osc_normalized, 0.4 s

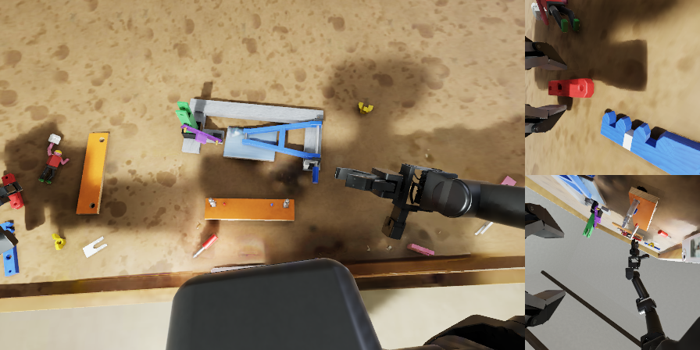R 335 -208 180, 22 97 13, -50 0 86, 71. L 438 661 34, 46 19 -86, -40 92 -1, 50. Camera 146 -2 848, 30 -4 -95, -11 -99 0

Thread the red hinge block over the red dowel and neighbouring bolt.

[0.000, 0.000, 0.000, 0.000, 0.000, 0.000, -0.34, 0.017, 0.008, -0.059, 0.000, 0.000, 0.000, 0.14]
